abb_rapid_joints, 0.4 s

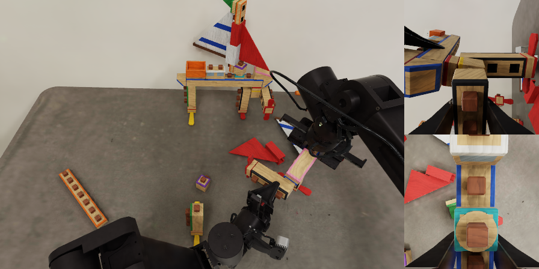R joints 19 98 108 -81 16 56, 365 -231 243, 35 -16 -92, -62 -78 -10, 31. L joints -64 121 57 73 -24 90, 306 -155 177, 76 -64 11, 4 -12 -99, 31. Camera 6 11 716, 65 0 -76, 2 -100 1
T_ROB_R: MoveAbsJ [19.2,97.9,108.2,-80.8,16.1,55.8], vmax, fine, tool0;
T_ROB_R: g_MoveTo 31.3;
T_ROB_L: MoveAbsJ [-64.1,121.4,57.5,72.8,-23.6,90.4], vmax, fine, tool0;
T_ROB_L: g_MoveTo 31.3;

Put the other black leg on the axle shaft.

T_ROB_R: MoveAbsJ [19.6,98.1,108.1,-82.1,14.7,55.8], vmax, fine, tool0;
T_ROB_R: g_MoveTo 0.0;
T_ROB_L: MoveAbsJ [-63.3,121.3,58.5,71.3,-22.7,90.4], vmax, fine, tool0;
T_ROB_L: g_MoveTo 0.0;
